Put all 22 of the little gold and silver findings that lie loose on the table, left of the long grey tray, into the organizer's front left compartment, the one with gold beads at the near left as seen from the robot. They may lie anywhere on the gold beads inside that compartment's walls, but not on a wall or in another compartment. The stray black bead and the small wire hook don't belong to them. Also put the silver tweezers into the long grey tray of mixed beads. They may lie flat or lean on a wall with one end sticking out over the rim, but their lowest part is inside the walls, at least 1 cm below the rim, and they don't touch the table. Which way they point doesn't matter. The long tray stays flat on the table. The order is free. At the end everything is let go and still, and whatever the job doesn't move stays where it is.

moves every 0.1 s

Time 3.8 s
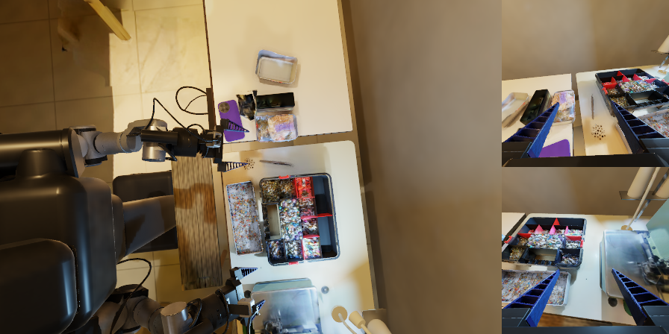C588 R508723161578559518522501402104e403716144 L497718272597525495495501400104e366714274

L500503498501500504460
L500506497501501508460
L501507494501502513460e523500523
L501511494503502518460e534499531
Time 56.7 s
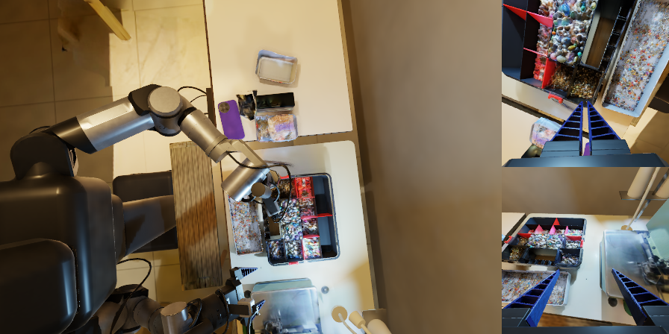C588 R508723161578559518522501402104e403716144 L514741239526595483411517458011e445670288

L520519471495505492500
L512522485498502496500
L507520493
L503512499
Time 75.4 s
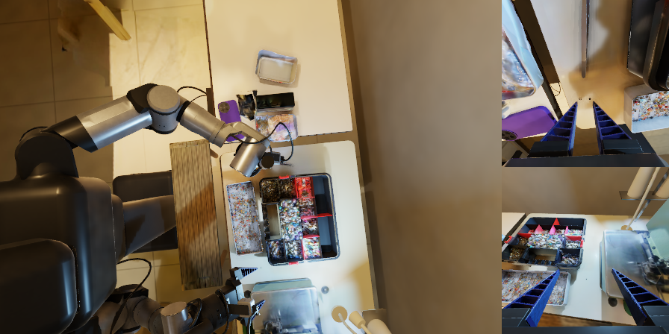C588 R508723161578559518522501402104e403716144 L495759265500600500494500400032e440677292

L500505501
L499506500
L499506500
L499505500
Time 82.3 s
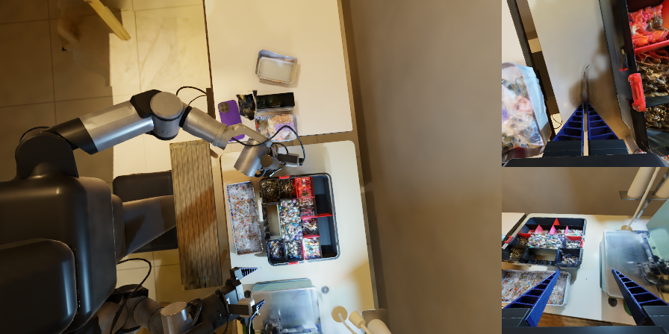C588 R508723161578559518522501402104e403716144 L522760264534594497488501401008e441678289

L494469500
L491455500
L496468499
L500489497
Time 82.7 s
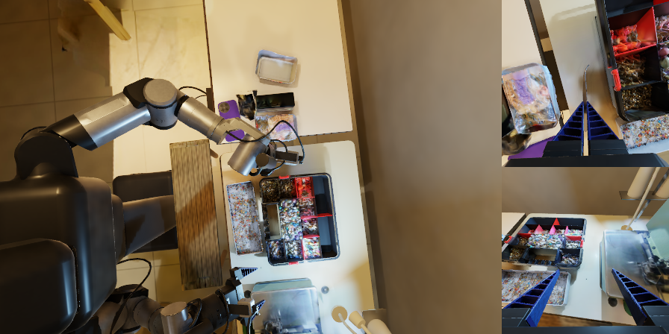C588 R508723161578559518522501402104e403716144 L519748264534594496488501401008e440674295

hold
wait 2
L494495498
L489491497
L481484492500506500493
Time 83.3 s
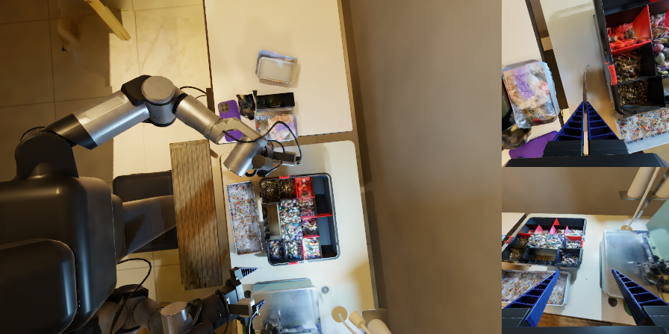C588 R508723161578559518522501402104e403716144 L516745263534594496487500401008e439673297

L474480486500512500493
L471479474499523499493
L468480466499531499493
L470487456500534500493
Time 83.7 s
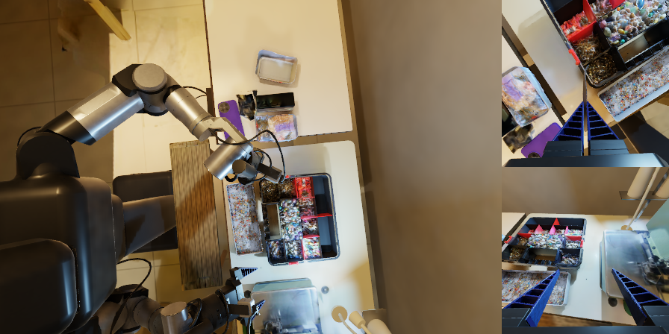C588 R508723161578559518522501402104e403716144 L504738252530594484454500411008e436671303

L472493450500536500493
L475504445500537500493
L479513446500537499493
L484525453500532500493e509518473
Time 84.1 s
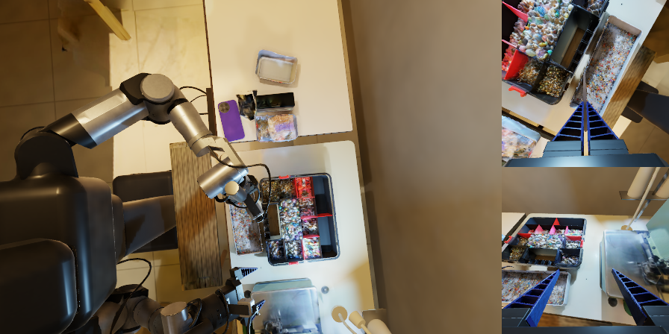C588 R508723161578559518522501402104e403716144 L494740230518594471414501448008e439673296

L489532462500527501493e507520471
L493537475500513501493
L496537485
L497530494
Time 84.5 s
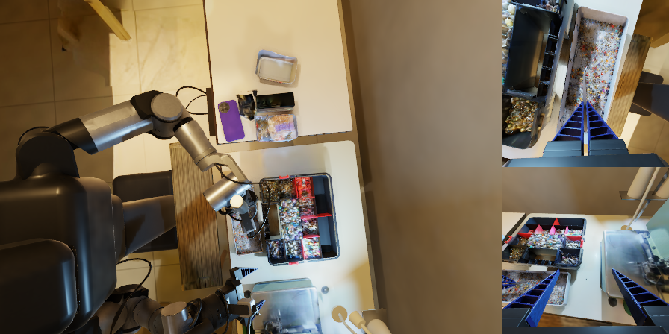C588 R508723161578559518522501402104e403716144 L491754220513594468407500464008e440681288

L498522498
L501513501
L499509500
L500505500500501500515
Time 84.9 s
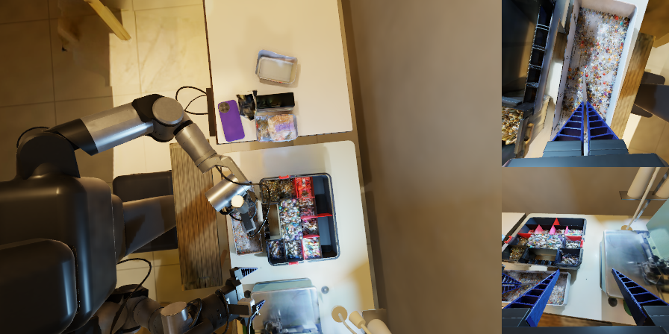C588 R508723161578559518522501402104e403716144 L491759220513594468407500464009e439683287

L500503500500501500515
L500501500500500500511
hold
hold
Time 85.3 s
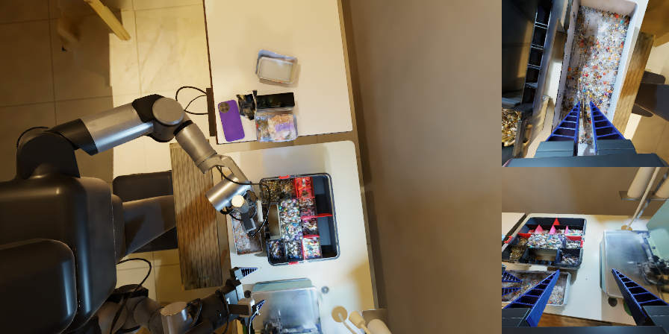C588 R508723161578559518522501402104e403716144 L491760220512594468407500464021e439683287

hold
hold
L499490502
L498479504
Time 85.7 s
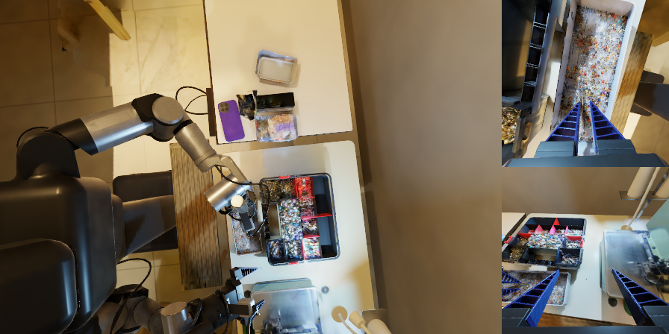C588 R508723161578559518522501402104e403716144 L490758220512594468407500464021e439682288

L499462511
L497453516
L497451522
L495454525
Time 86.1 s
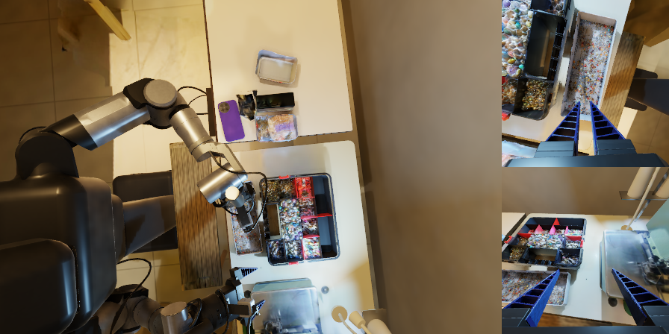C588 R508723161578559518522501402104e403716144 L488740228512594468407499464021e439675296

L496465524
L497475520
L498488511
L500496504e498503502
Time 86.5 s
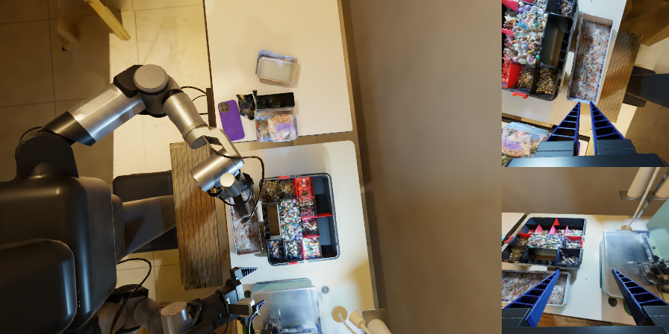C588 R508723161578559518522501402104e403716144 L487732234512594468407500464021e437670302

Le499505499
hold
hold
hold
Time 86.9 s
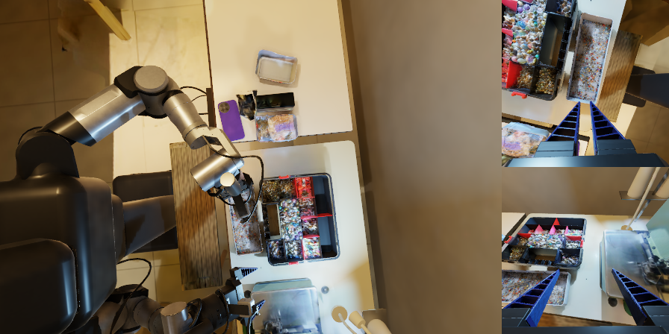C588 R508723161578559518522501402104e403716144 L487732234512594468407500464021e436671302

hold
hold
hold
hold
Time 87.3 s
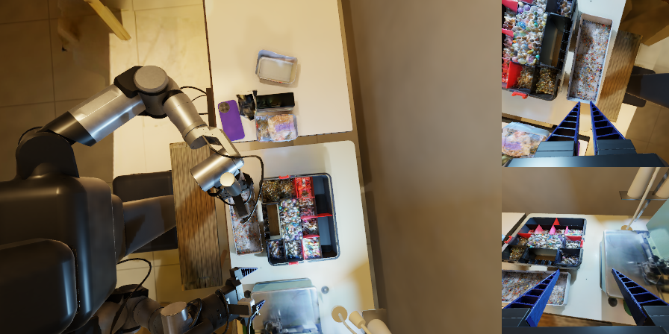C588 R508723161578559518522501402104e403716144 L487732234512594468407500464021e436671302

hold
hold
hold
hold
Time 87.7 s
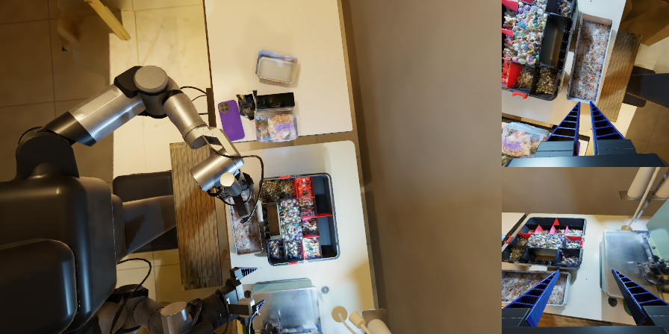C588 R508723161578559518522501402104e403716144 L487732234512594468407500464021e436671302

hold
hold
hold
hold
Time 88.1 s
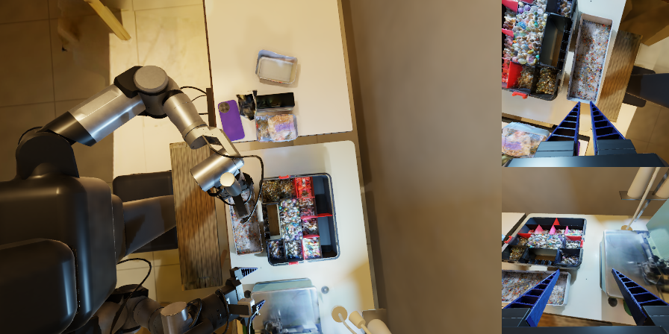C588 R508723161578559518522501402104e403716144 L487732234512594468407500464021e436671302

done
